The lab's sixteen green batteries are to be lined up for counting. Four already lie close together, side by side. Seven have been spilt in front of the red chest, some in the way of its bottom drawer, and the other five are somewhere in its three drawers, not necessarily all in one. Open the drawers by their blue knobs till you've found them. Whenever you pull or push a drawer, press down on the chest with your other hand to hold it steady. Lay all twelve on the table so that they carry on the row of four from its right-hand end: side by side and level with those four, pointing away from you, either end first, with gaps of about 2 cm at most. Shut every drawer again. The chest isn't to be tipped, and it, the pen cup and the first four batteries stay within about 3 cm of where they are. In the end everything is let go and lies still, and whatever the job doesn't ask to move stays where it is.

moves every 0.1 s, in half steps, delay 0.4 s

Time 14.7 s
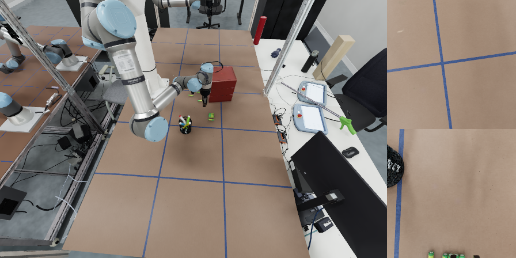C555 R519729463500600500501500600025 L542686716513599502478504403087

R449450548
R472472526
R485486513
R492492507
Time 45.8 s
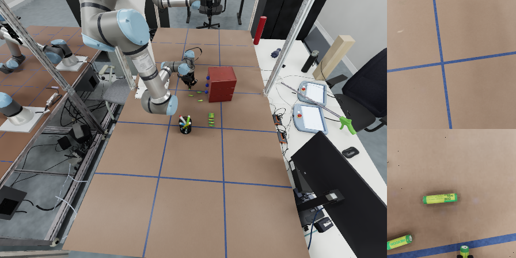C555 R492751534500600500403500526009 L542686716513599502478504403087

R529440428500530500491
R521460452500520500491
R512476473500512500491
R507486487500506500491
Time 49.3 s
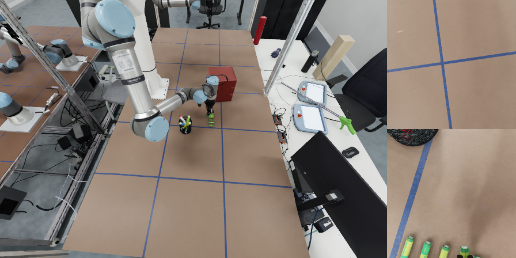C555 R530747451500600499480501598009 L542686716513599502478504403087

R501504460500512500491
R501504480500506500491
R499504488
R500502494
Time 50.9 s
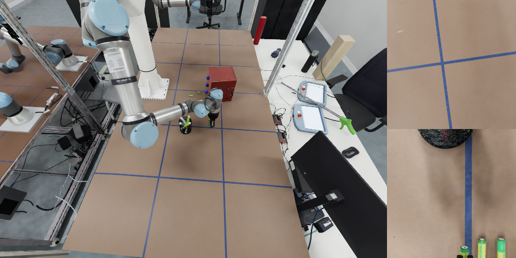C555 R534748427500600500507500600009 L542686716513599502478504403087

R498516504500500500514
R500510504500500500506
R500506504500500500506
R500504502500500500506
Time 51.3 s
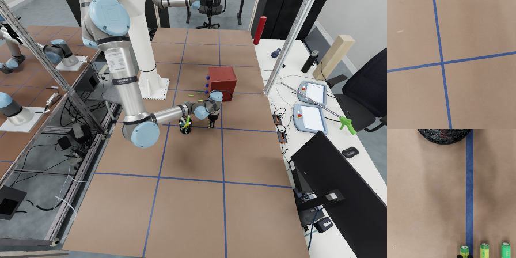C555 R534752427500600500507500600009 L542686716513599502478504403087

R498474502
R498444502
R478412528500498498500
R457390549
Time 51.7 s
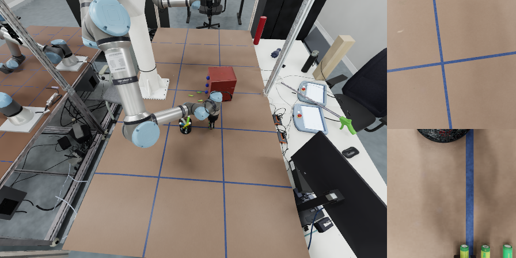C555 R534754427500600500507500600016 L542686716513599502478504403087

R433384577500496496500
R414384596500494494500
R401388611499494492511
R420416588500496494511
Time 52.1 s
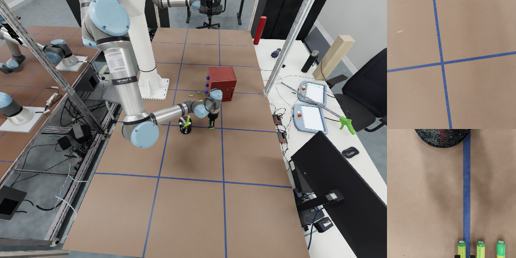C555 R533748428500600500507500600015 L542686716513599502478504403087

R416416590500496494511
R414414594500496494511
R405406605500494494500
R403406607500494494500
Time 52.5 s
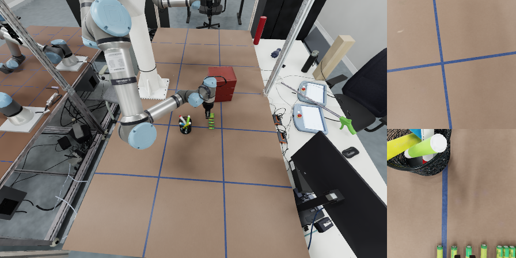C555 R524734439503600500505500600015 L542686716513599502478504403087

R405406605500494494500
R429430579500496496500
R453454551
R472474530
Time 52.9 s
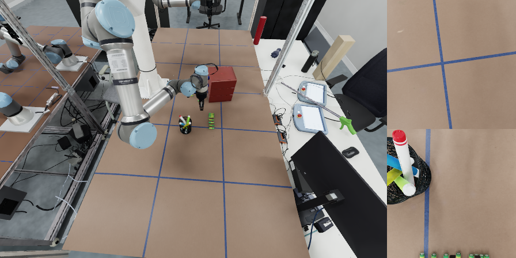C555 R514723450505600500503500600026 L542686716513599502478504403087

R485488515
R493494509
R496498506
R498500504
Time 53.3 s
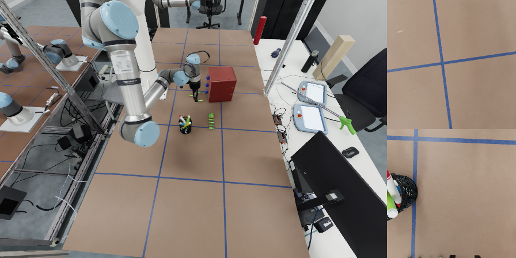C555 R505714460507600500501500600026 L542686716513599502478504403087

hold
hold
hold
hold
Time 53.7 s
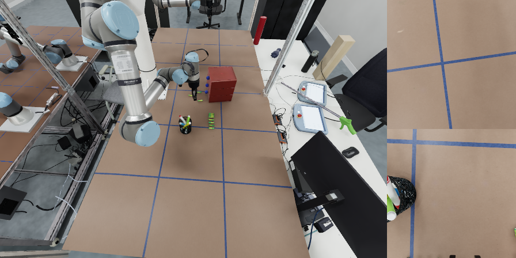C555 R504713462507600500501500600026 L542686716513599502478504403087

hold
R505510512
R521534545500498496500
R540570591500496494500
R556604650499494492500
R564630706499492490500
R550608675499492492500
R544612705499492490500
R533610724499492490500
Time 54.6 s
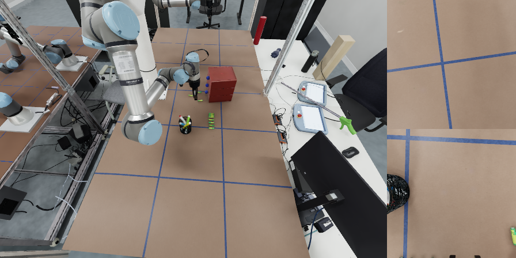C555 R506717467508600500500500600026 L542686716513599502478504403087

R523586683499494492500
R513582694501494492500
R504570680501494492500
R500556652502496494500
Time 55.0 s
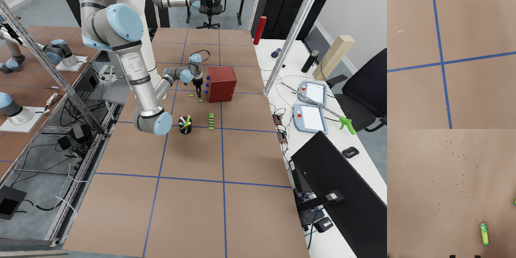C555 R513731489512599500497501600026 L542686716513599502478504403087

R497538608502498496500
R499522566
R498510536
R501504518
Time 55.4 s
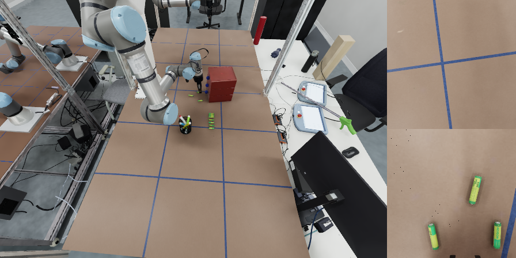C555 R515742513516599500494501600026 L542686716513599502478504403087

R501502508
hold
hold
hold
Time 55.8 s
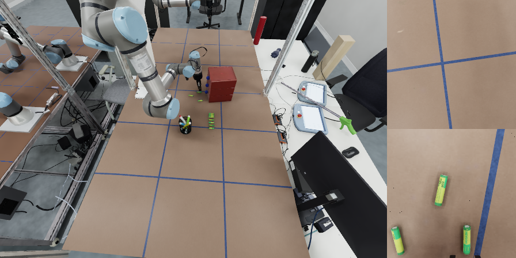C555 R514745523517599501494500600026 L542686716513599502478504403087

hold
R496510500
R492522503
R488532503
R484540501
R486536501
R492538499
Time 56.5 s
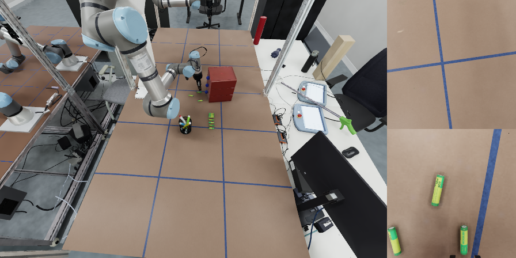C555 R514746524517599501494500600026 L542686716513599502478504403087

R498540498
R500532498
R500524498
R500514498
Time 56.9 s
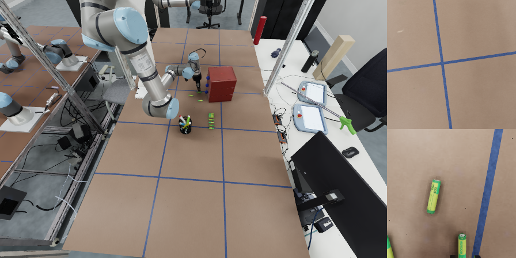C555 R513750525517599501494500600026 L542686716513599502478504403087

R500508498
hold
hold
R500498500500498500474
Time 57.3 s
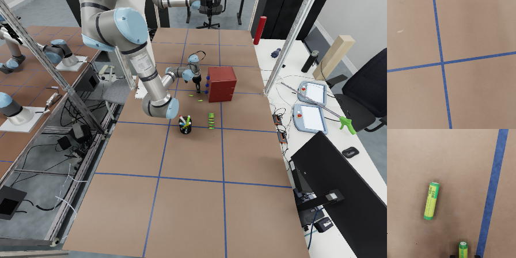C555 R513753524517599501494500600026 L542686716513599502478504403087

R500498498500498500474
R500498498500498500474
hold
R498476500500500500488
